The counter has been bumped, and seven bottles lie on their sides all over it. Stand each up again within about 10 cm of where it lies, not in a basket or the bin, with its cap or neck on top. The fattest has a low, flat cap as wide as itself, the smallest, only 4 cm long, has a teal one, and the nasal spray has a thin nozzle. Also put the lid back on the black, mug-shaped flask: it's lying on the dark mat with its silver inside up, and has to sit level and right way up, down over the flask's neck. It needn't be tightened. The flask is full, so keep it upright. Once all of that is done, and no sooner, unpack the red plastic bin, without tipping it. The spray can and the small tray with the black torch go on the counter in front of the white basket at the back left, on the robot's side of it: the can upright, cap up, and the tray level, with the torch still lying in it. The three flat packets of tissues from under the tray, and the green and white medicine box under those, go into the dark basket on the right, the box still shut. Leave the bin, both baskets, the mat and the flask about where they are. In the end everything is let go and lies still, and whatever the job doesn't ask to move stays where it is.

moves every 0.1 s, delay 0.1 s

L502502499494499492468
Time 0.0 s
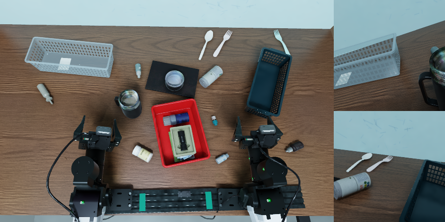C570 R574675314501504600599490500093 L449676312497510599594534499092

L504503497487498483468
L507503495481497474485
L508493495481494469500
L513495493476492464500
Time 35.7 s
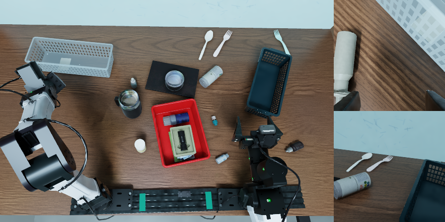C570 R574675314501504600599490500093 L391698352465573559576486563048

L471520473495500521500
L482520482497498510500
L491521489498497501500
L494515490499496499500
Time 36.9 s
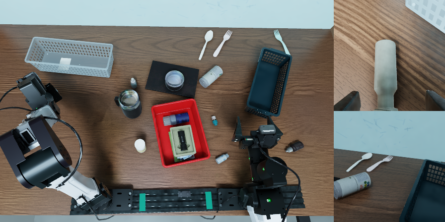C570 R574675314501504600599490500093 L383705347453566559578500562048

L499498499
L499498500
L499498500
L499498500
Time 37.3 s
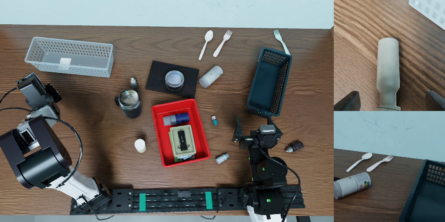C570 R574675314501504600599490500093 L382705347453566559578500563048

L500498500
L500498500
L500498500
L500498500
L500498500
hold
L500498500
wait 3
L500498501
L500498501
L488509514502500501500
L477521527504500502500
L475531529
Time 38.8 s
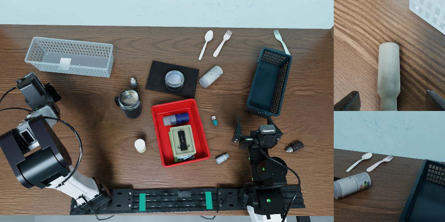C570 R574675314501504600599490500093 L380705349451563560577500563048

L481537523
L491529513498501499500
L495521508499501499500
L497514505
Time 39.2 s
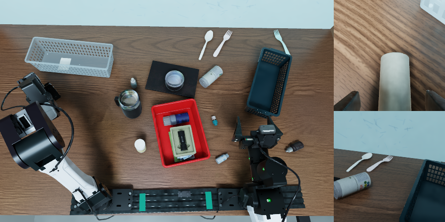C570 R574675314501504600599490500093 L376715353451564559577500564048

L498511505
L498509505
L498509505
L498510505
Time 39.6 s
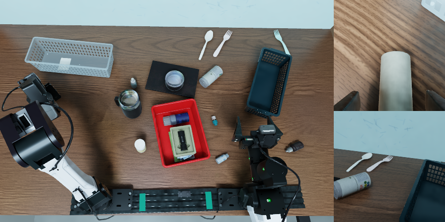C570 R574675314501504600599490500093 L375716353451564559576500564048

L498510505
L498506504
L498500504
L499497504
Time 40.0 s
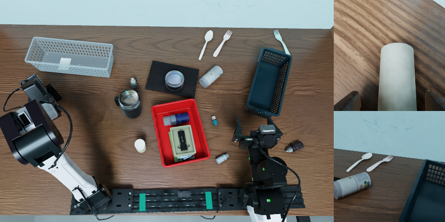C570 R574675314501504600599490500093 L375719353451565558576500564048

L500499503
L501501501
L501501501
hold
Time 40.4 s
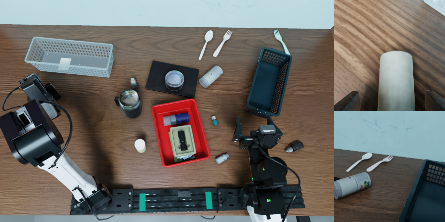C570 R574675314501504600599490500093 L375718354451564559577500564048

hold
hold
hold
L501500500499500500470
L501500500499500500470
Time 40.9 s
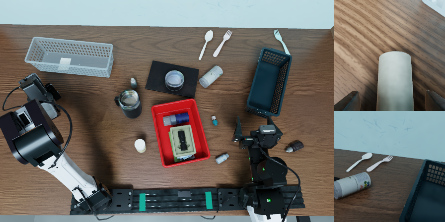C570 R574675314501504600599490500093 L375718354451564559577500564040

L500501500499500500486
L501501499499500500492
L501501499499500500493
L501501499500500500493
L500484500502496495490
L500469500505493490490
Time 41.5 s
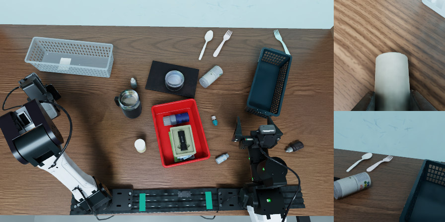C570 R574675314501504600599490500093 L375718354452565559577500564026

L499468500509486481490
L496469503514480475490
L492477503516471466490
L493486500515466459490
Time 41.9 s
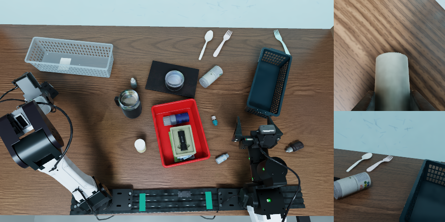C570 R574675314501504600599490500093 L376716352459575552566485574026

L493485500514462456490
L494487502513462455490
L496490502511462455490
L497491502509463454490
